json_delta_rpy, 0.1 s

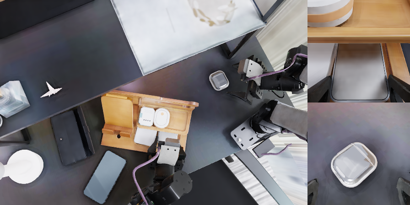R 165 -329 45, 60 49 -63, 63 -77 1, 90. L 129 -31 25, 61 -57 -55, -69 -73 0, 63. Camera 151 5 787, 14 -10 -99, -58 -81 0

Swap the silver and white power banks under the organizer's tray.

{"right": {"position": {"x": 0.5, "y": -0.5, "z": -0.1}}, "left": {"grip": 0.58}}
